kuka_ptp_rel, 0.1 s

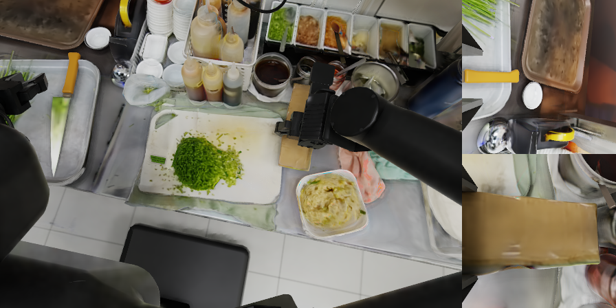R joints 79 -116 -47 -106 -134 27 -39, 409 -316 54, 22 0 -98, -1 -100 0, 85. L joints 16 6 22 -153 33 85 18, 379 321 159, 78 13 -61, 17 -99 1, 47. Camera 111 -201 753, 29 6 -95, 20 -98 0

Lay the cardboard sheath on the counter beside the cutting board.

R: PTP_REL {A1 0.77, A2 -0.16, A3 0.28, A4 1.02, A5 0.86, A6 -0.10, A7 1.19}
R: GRIP(43.6)
L: GRIP(47.7)
